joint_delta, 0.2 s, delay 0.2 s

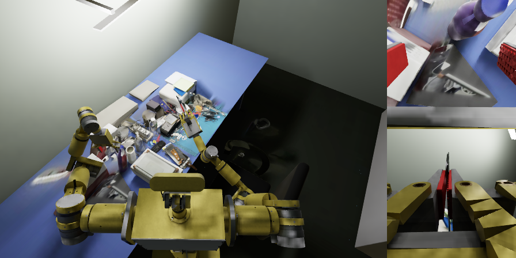R joints -73 107 -136 84 99 22 53, 686 29 304, 88 42 23, 32 -86 39, 3. L joints -139 -71 115 -116 -60 143 -58, 411 431 227, 1 0 -100, 1 -100 0, 83. Camera -185 -44 1312, 57 0 -82, 1 -100 1

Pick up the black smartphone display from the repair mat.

R523507435495518605578497
